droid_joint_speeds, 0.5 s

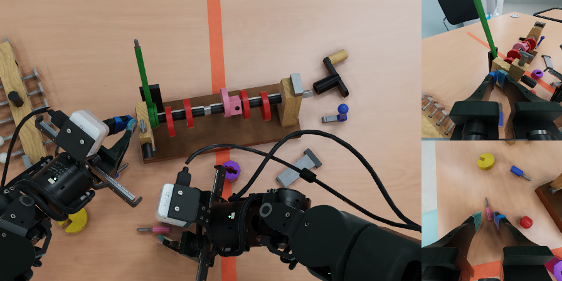R joints 21 11 -69 51 16 25 -1, 198 74 13, 10 74 -66, 97 -23 -11, 20. L joints -10 -31 36 55 -17 -25 -25, 325 115 85, 69 -64 -34, -68 -74 0, 0. Camera 40 25 918, 30 -2 -95, -6 -100 0

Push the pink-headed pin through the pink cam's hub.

[0.26, -0.12, -0.17, -0.34, -0.16, 0.41, 0.27, 0.77, 0.00, 0.00, 0.00, 0.00, 0.00, 0.00, 0.00, 1.00]
